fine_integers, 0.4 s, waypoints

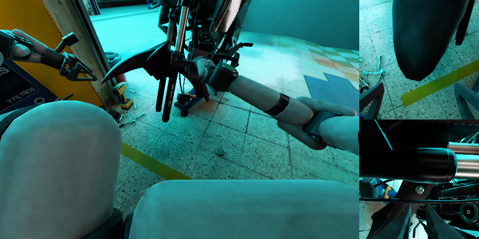R 619 24 593, 87 37 -33, 41 -18 89, 18. L 549 429 580, 40 -58 -71, -78 -62 6, 89. Base. Camera 67 62 819, 69 0 -73, 0 -100 0
61900,2426,59301,15203,16363,14512,1817,54907,42909,57978,23528,-10986,9273,8895,0,0,0

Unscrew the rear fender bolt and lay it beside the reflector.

64584,3953,58393,15266,16494,14490,1830,54907,42911,57982,23524,-11005,9260,9000,0,0,-6
